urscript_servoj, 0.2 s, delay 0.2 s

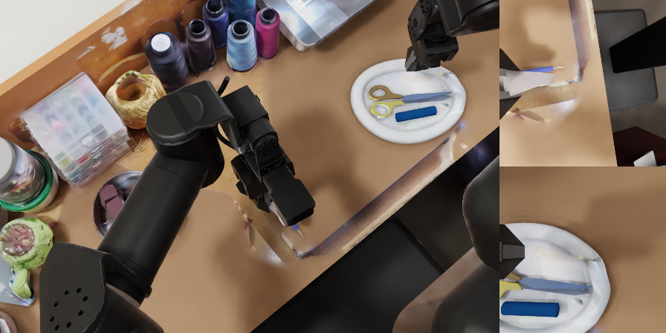R joints -74 -64 102 -118 118 -68 -5, 303 -306 71, 0 0 -100, -88 47 0, 0. L joints -56 29 -85 -89 -18 -40 -89, 270 62 93, -34 6 -94, 18 98 0, 13. Camera 152 205 965, 21 -17 -96, -63 -78 0
servoj([-1.2923, -1.1167, 1.7864, -2.0648, 2.0634, -1.1792, -0.0789]) # right
rq_move(255) # right
servoj([-0.9780, 0.5103, -1.4828, -1.5496, -0.3169, -0.6952, -1.5574]) # left
rq_move(224) # left

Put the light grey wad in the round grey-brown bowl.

servoj([-1.2728, -1.0977, 1.7545, -2.0514, 1.9687, -1.1976, 0.0037]) # right
rq_move(198) # right
servoj([-0.9858, 0.5305, -1.4761, -1.5721, -0.3216, -0.6818, -1.5573]) # left
rq_move(255) # left
